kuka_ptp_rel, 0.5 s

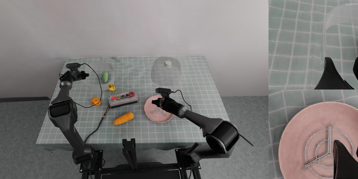R joints 36 82 -48 -35 41 72, 296 -155 94, 50 -6 -86, -20 -98 -5, 24. L joints 14 111 -85 -27 27 32, 513 380 123, 69 -1 -73, 4 -100 5, 30. Camera -107 10 884, 54 1 -84, -2 -100 -2

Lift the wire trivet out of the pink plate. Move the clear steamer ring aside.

R: PTP_REL {A1 0.99, A2 2.87, A3 -1.62, A4 -1.39, A5 0.32, A6 2.19}
L: PTP_REL {A1 0.54, A2 3.21, A3 -2.89, A4 -0.38, A5 0.68, A6 0.49}
L: GRIP(29.9)
